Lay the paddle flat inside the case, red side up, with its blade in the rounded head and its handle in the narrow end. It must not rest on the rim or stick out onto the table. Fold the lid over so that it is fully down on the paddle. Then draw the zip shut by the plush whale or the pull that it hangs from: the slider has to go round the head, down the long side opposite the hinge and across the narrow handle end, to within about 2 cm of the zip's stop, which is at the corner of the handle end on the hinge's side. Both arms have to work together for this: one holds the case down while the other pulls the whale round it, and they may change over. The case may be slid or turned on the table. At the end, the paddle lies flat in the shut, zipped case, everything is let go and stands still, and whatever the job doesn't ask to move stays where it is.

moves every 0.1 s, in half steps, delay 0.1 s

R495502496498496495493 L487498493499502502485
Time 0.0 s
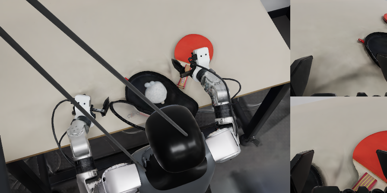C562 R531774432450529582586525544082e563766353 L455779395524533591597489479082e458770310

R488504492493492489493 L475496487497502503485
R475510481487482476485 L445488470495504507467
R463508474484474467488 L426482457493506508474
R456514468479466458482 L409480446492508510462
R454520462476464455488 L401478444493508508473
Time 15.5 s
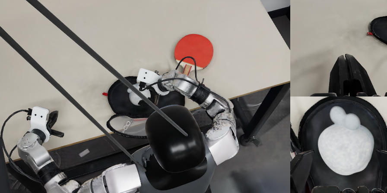C562 R494785400438577516526501597081e555753370 L424772377528544585595499469000e443755305

R487524508
R487520506
R489514507
R490510505
R488510504500500500491
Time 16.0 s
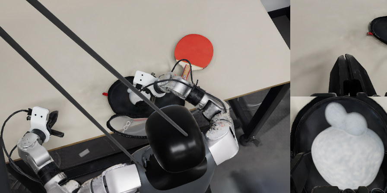C562 R492790401439577516526501596081e552754370 L424772377528544585595499469000e443755305

R487508506502500501491
R487508506502500501494
R492504506502500501478
R496502505502500501479
R497500503501498498479
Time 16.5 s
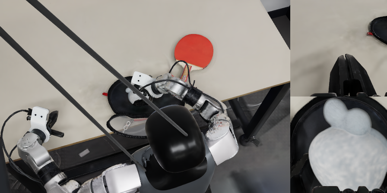C562 R490792402438577516527501596067e550755370 L424772377528544585595499469000e443755305

R497500501501498498481
R499500502501500498481
R500500500500500500481
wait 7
R504484501
R506468502
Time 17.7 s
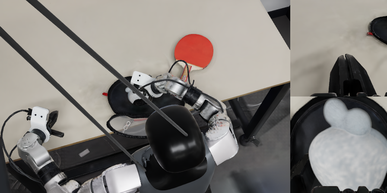C562 R490792402439577517527501596066e550754370 L424772377528544585595499469000e443755305

R521438505502504501490
R530416511501508503490
R570426518502528505490
R601446525504546508490
R639468534506564508490
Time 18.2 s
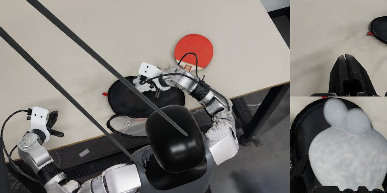C562 R499781405441578523537500593066e556751371 L424772377528544585595499469000e443755305

R654476544508574507490
R665480548510578508490
R667482549511580506490
R672486548511580506490
R667486544508578507490
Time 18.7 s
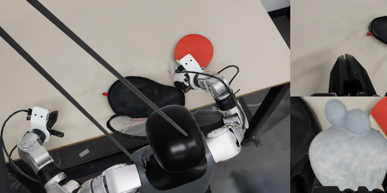C562 R534779413462574555582499558066e568758360 L424772377528544585595499469000e443755305

R656504540506570506490
R642516535507562505490
R611540529506540502490
R583554523504522499490e531496466
R550558515503508499490e525496473
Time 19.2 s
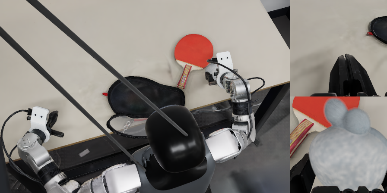C562 R563783420487571569599501517066e574760353 L424772377528544585595499469000e443755305

R528552512
R509536505
R508524501
R506512500
R506506500
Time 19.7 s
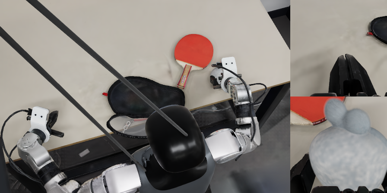C562 R568792422489570570599501515066e576760350 L424772377528544585595499469000e443755305

R505502498
R505502498
R505502498
R505502498
R505502498
R505500498
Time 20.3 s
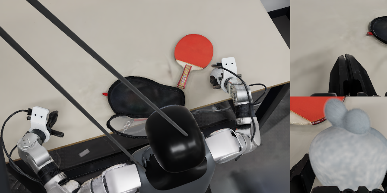C562 R568792422489570570599501515066e576760349 L424772377528544585595499469000e443755305

hold
hold
hold
hold
R500500500500500500504
hold
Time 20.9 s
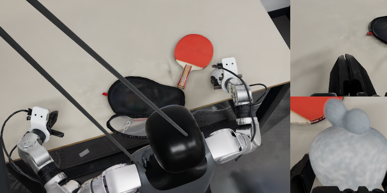C562 R568792422489570570599501515066e576760349 L424772377528544585595499469000e443755305

hold
hold
hold
R501498498500500500517
R501496498500500500517
R501478485500500500511
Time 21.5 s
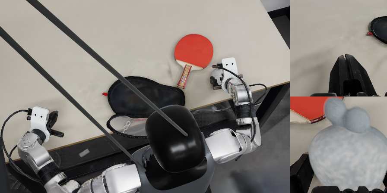C562 R568793421489571570599501515075e577760349 L424772377528544585595499469000e443755305

R502460475
R504434459
R505416449
R489420454502506501495
R472438465501514503495
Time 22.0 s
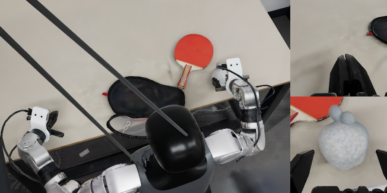C562 R570781414490571570599500514081e578760347 L424772377528544585595499469000e443755305

R438472491499526502488
R408494508498532506490
R381512524495536507486
R389522531496542501490e407520535
R395524533494544498488e409510529
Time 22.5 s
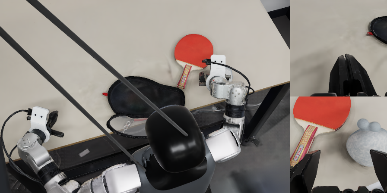C562 R554777415506570571599502490062e564765355 L424772377528544585595499469000e443755305

R401524535497544497492
R419518526499534497500
R447512519499524496500
R471504509499512496500
R481498506e476496502
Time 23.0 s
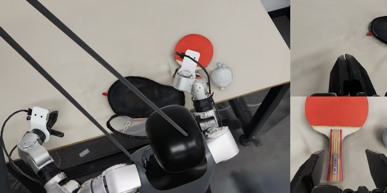C562 R537781421525572565593500464053e548765359 L424772377528544585595499469000e443755305

R485496501
R485496501
R484494503
R482494502503494503500
R485494501
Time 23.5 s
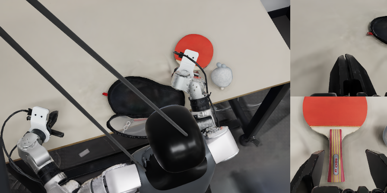C562 R537781421528572564592498462053e545765359 L424772377528544585595499469000e443755305

R489496502
R496498501
hold
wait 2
R499510504
R497520508
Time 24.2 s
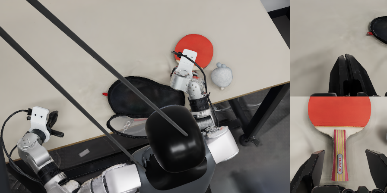C562 R535781421525571566593500464053e545765359 L424772377528544585595499469000e443755305

R499540510499504497500
R501550509497504497500
R504546508
R502540505
R505534504e493506491
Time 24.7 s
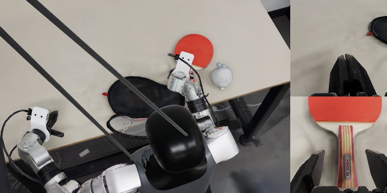C562 R534788423525571565593500464053e545766358 L424772377528544585595499469000e443755305

R508530503e493506491
R510526501
R511522500
R507520498499504497492
R505520498499502497492
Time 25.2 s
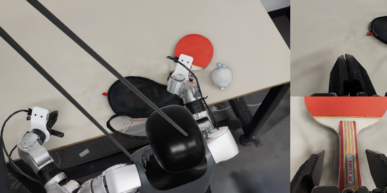C562 R534793424526571565593500463051e544766357 L424772377528544585595499469000e443755305

R503522497
R505516498498500499475
R505512498498502499475
R503508497498500499466
R503506497498500499472
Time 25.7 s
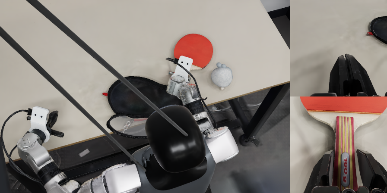C562 R534795424526571565593500463029e544767357 L424772377528544585595499469000e443755305

R503506497499500497472
R503506497498500499472
R503506497
R503506499
R503506499
R503506499
R503506499
R503506499
R503506499
R503506499
R503506497
R503506497
R503506499
R503506497
R503506497
R503506499
R503504499
R503506497
R503496497
R503488499
R501470496
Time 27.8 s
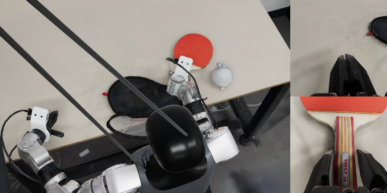C562 R534795424526571565593500463029e544767357 L424772377528544585595499469000e443755305

R499452497500498500490
R494440498504486501490
R489436500506476502490
R485448495506464502490
R482464490506454502490
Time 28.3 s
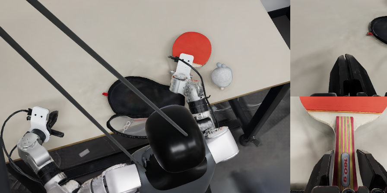C562 R534788422520573565596498472029e546766357 L424772377528544585595499469000e443755305

R477474486506446502490
R474482482506444502490
R471484481505442504490
R474484482505442504490
R471484481503442503490
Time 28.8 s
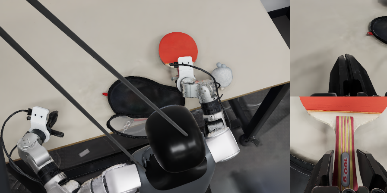C562 R531786418494573568599498511029e556765357 L424772377528544585595499469000e443755305

R471484479502442505490
R471486479502444505490e567458509
R475486481502444505490
R476484485504446506490
R469484480504444508490
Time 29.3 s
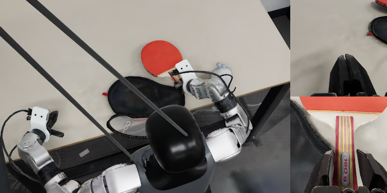C562 R527786412465574557585499553029e571758359 L424772377528544585595499469000e443755305

R475482487506446506490
R476480489508446507490
R475476491508446507490
R479476495508448507490
R480476495508448507490
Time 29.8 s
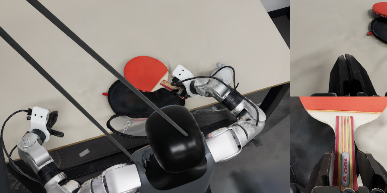C562 R523787405443574534554503584029e578749360 L424772377528544585595499469000e443755305

R482478496509446505490
R481480493511452506490
R481484489511458506490
R477488486509470505490
R476488489509480505490
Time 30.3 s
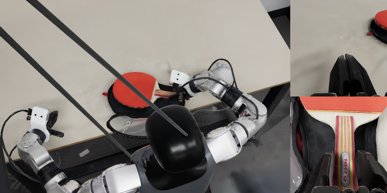C562 R519788399433573510519505598029e578745362 L424772377528544585595499469000e443755305

R478488496509490505490
R479484499510496508490
R485482507510500508490
R489480513508502507490
R491478518509502505490
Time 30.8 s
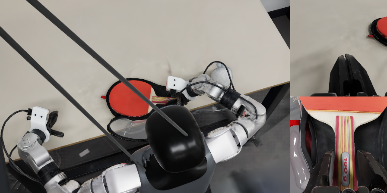C562 R517789395432573505512504599029e577746362 L424772377528544585595499469000e443755305

R491478518509502505490
R491478518509502505490
R491476518508502507490
R492480516509502505490
R496486511505502504490
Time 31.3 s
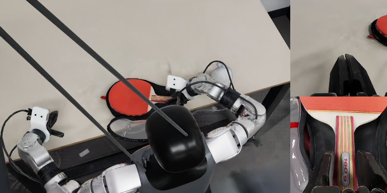C562 R516788396431572506512503599029e577746362 L424772377528544585595499469000e443755305

R498492506
R499496502
hold
hold
hold
hold
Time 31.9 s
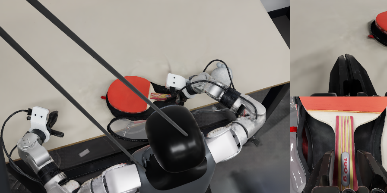C562 R516787397430571508512501599029e577746363 L424772377528544585595499469000e443755305

hold
R499506502
R499512502500498500490
R497522503
R497530501501496498490
R498530499
R502522501
